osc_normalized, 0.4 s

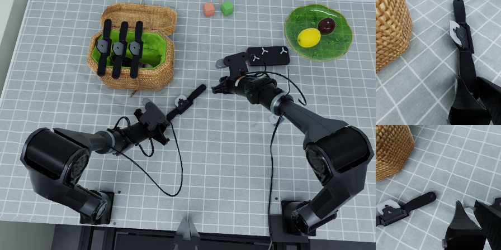R 409 -73 70, 51 29 -81, 39 -92 -8, 22. L 277 123 13, 52 -48 -71, -69 -73 -1, 24. Camera -4 32 878, 30 1 -95, 5 -100 0

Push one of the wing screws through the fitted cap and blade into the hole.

[-0.157, 0.268, 0.002, -0.141, 0.122, 0.215, 0.68, 0.000, 0.000, 0.000, 0.000, 0.000, 0.000, 1.00]
